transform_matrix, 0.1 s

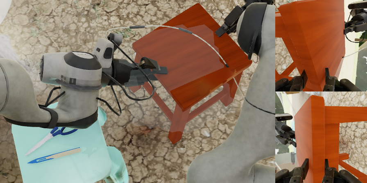R 460 -425 320, -23 87 -44, 11 -42 -90, 35. L 399 -200 322, -15 -88 -45, -5 -44 89, 37. Camera -53 36 1432, 35 -13 -93, -35 -94 0
right matrix: 0.966 0.112 -0.231 0.460 0.257 -0.424 0.868 -0.425 0.000 -0.899 -0.439 0.320; gripper: 0.035
left matrix: 0.987 -0.055 -0.148 0.399 -0.157 -0.443 -0.883 -0.200 -0.017 0.895 -0.446 0.322; gripper: 0.037

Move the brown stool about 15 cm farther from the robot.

right gripper: 0.000
left matrix: 0.986 -0.075 -0.149 0.402 -0.167 -0.427 -0.889 -0.204 0.003 0.901 -0.434 0.317; gripper: 0.000
